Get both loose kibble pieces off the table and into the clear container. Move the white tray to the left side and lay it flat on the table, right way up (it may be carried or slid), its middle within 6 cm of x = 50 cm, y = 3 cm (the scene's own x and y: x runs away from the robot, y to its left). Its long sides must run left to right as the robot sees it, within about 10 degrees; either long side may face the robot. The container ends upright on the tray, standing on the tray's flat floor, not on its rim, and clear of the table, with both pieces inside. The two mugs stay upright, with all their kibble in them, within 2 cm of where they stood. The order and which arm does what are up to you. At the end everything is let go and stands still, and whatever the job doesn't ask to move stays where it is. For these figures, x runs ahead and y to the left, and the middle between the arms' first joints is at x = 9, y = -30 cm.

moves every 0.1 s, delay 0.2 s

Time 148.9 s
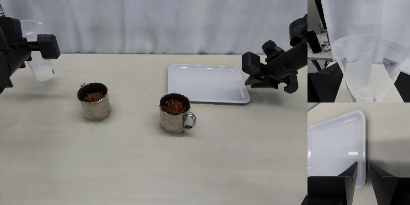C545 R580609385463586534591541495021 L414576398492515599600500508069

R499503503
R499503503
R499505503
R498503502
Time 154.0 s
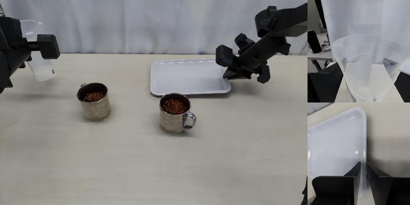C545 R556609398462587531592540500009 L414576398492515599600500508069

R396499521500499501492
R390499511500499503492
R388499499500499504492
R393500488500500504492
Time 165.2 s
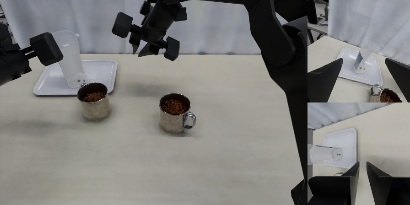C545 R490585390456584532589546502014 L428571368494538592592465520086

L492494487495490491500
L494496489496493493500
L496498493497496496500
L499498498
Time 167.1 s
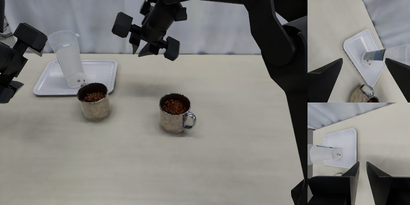C545 R490585390456584532589546502014 L420588371490577563538444574086

L492532505486481482500
L494524503489485487500
L497515501493491492500
L499506500497496497500
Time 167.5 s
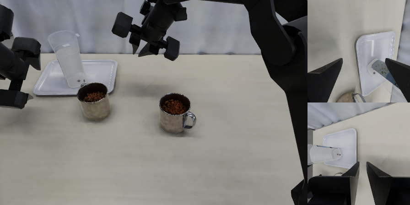C545 R490585390456584532589546502014 L417601372497589545502455589086

hold
hold
hold
hold
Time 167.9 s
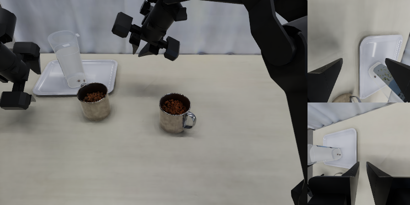C545 R490585390456584532589546502014 L417602372498590543498457590086

hold
L500501501500500500460
L500503502500500500460
L501504502500500500460
L501504502500500500471
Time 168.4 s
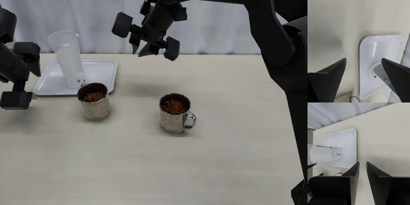C545 R490585390456584532589546502014 L417603373498591542498458591049

L501503501500500500493
L500503501
L501504501
L501505501
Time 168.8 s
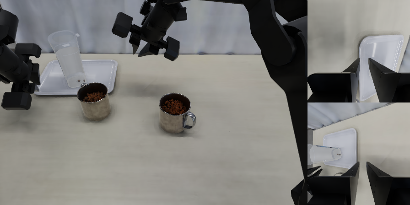C545 R490585390456584532589546502014 L417604373497590543498457590020

L501505501
L501503501
L501503501
L501504501
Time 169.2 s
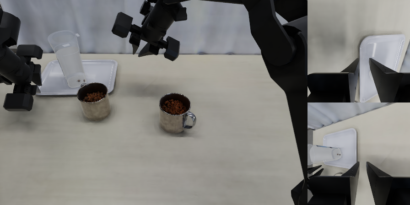C545 R490585390456584532589546502014 L417605374498590543498457590020

L501505502
L501505501
L501505501
L501504502
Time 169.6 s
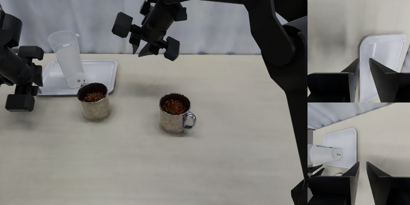C545 R490585390456584532589546502014 L417607374497590543498457590020

L501505502
L502505501
L501504500
L501503501
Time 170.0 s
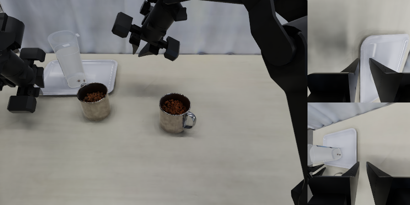C545 R490585390456584532589546502014 L418608375497590543498457590020

L501504502
L501505502
L501505502
L501502501
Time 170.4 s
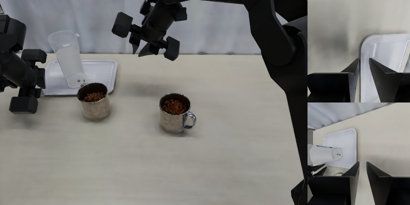C545 R490585390456584532589546502014 L418610375497590543498457590020

L501503500
L500502502
L500503502
L500503503
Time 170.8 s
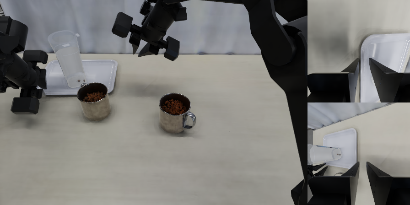C545 R490585390456584532589546502014 L418611376497591542498457590020

L500503502
L500502503
L500503502
L500503502
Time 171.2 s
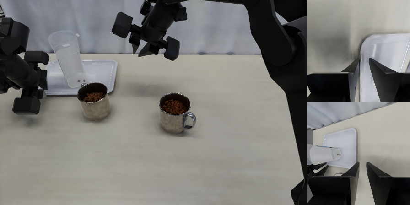C545 R490585390456584532589546502014 L418612377497591542498458591020

L500503501
L500503501
L501503501
L500504500
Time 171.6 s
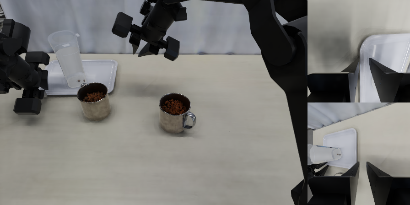C545 R490585390456584532589546502014 L418613378497590543498457590020

L500504499
L500504499
L500500500
hold
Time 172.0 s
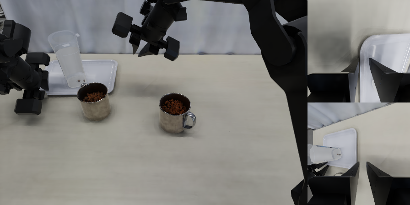C545 R490585390456584532589546502014 L418613378497590543498457590020

hold
hold
hold
L501501500500500500480
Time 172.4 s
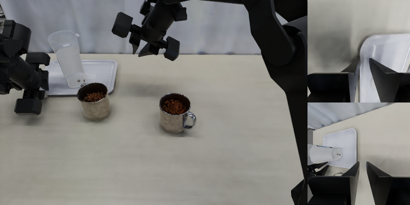C545 R490585390456584532589546502014 L418613378497590543498457590020

L500500500501500500480
L500500500500500500489
L500501499500500500490
L500500500500500500490
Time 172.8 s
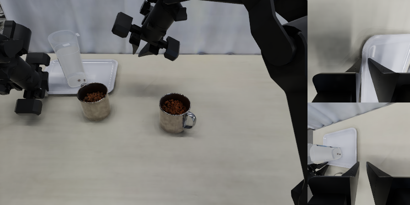C545 R490585390456584532589546502014 L418614378497590543498457590011

L500497500
L500493500
L500495500
L500497501
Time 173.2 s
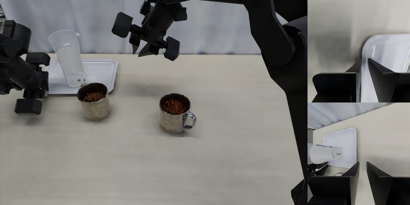C545 R490585390456584532589546502014 L418613378497591542498458591011

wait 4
L497499501
L493499501
L489500501
L486501500
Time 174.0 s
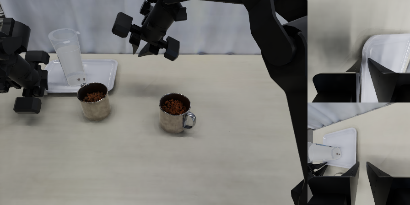C545 R490585390456584532589546502014 L417612378497590543497457590010

L486501500
L486500499
L486500499
L486501499
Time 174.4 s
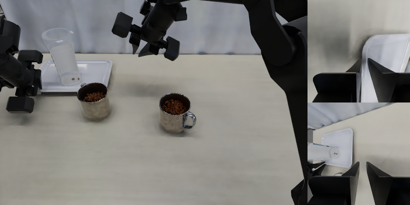C545 R490585390456584532589546502014 L412612378498590543498457590010

L486501498
L486501497
L487502497
L487501496
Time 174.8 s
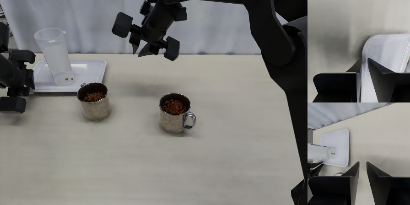C545 R490585390456584532589546502014 L406612377498590543498457590010

L486501494
L488501493
L489501492
L489501491
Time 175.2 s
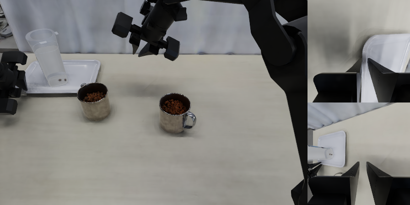C545 R490585390456584532589546502014 L401612376498590543497457590010

L489502491
L490501490
L491501489
L492501488
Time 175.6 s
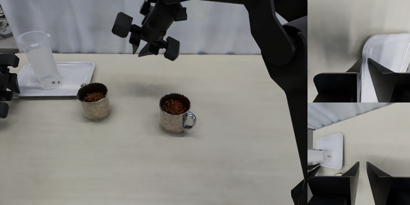C545 R490585390456584532589546502014 L397612372498590543497457590009

L494501487
L496501489
L496501489
L497501491500501499491
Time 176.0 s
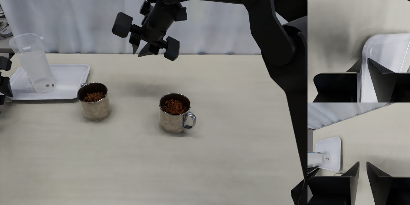C545 R490585390456584532589546502014 L394612368498590543497457590009

L497501491
L499501492
L499501492
L499501493
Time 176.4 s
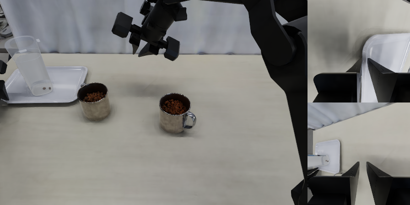C545 R490585390456584532589546502014 L393612364499590543497457590009

L499501494
L500501494
L500501495
L500500496
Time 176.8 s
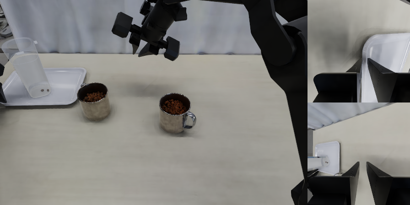C545 R490585390456584532589546502014 L392612362499590543497457590009

L500500495
L499500495
L500501494
L500501495
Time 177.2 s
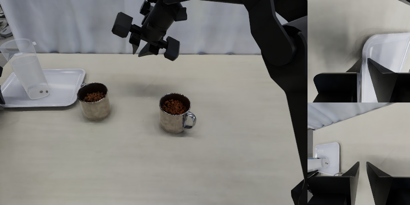C545 R490585390456584532589546502014 L392612361499590543497457590009

L500501494500501500491
L500501495
L500501494
L500501495
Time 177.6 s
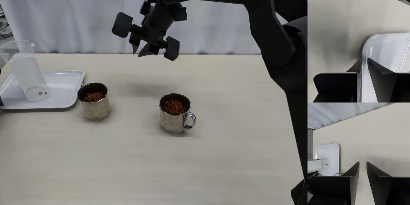C545 R490585390456584532589546502014 L392612359499590543497457590009

L500501497
L501501498
hold
hold
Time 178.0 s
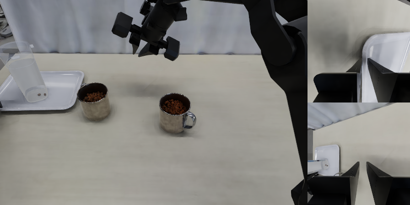C545 R490585390456584532589546502014 L392612357499590543498457590009

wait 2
L500502499
L501503500
L501502500
L500503500
L499503500
L500503500
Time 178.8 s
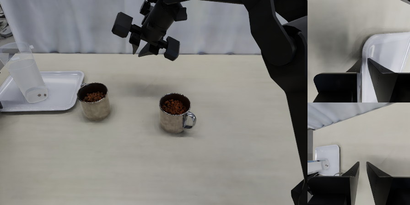C545 R490585390456584532589546502014 L392613357499590544498456590009

L500502500
L501503500
L500500500
L500500500
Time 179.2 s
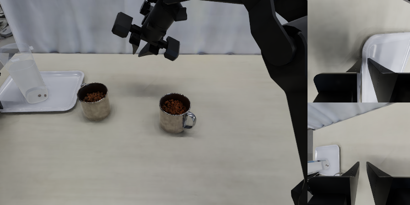C545 R490585390456584532589546502014 L392613358499590544498456590009

hold
hold
L500500501500500500514
L500498502500500500509
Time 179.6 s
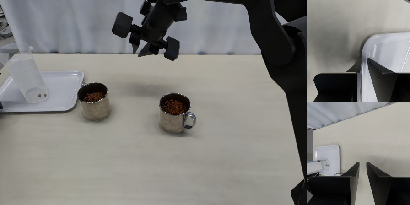C545 R490585390456584532589546502014 L392613358500590544498456590009

L499494501500500500508
L500492498500500500495
L500489494
L499486493
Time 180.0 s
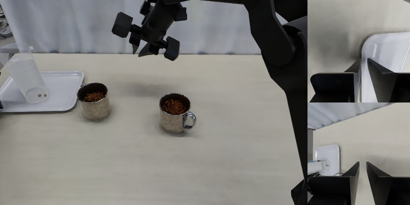C545 R490585390456584532589546502014 L392612357500590543498457590018

L499478489
L500473485
L500473484
L500476486
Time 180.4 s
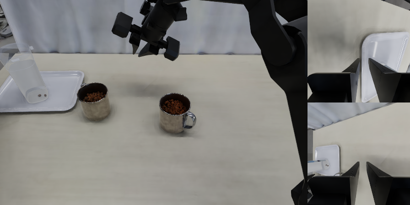C545 R490585390456584532589546502014 L392603352500590543497457590018

L500485493
L500495498
hold
hold
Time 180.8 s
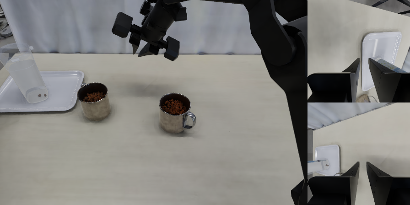C545 R490585390456584532589546502014 L392598349500590543497457590018

hold
hold
hold
hold
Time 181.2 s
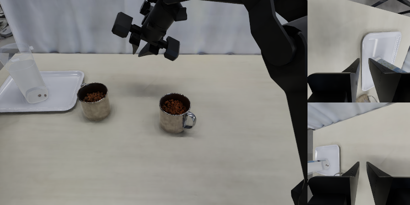C545 R490585390456584532589546502014 L392598349500590543497457590018

hold
hold
hold
hold
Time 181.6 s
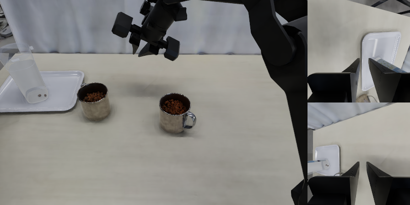C545 R490585390456584532589546502014 L392598349500590543497457590018

hold
hold
hold
hold
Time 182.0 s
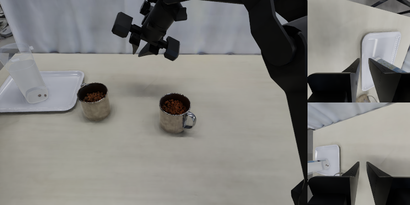C545 R490585390456584532589546502014 L392598349500590543497457590018

done
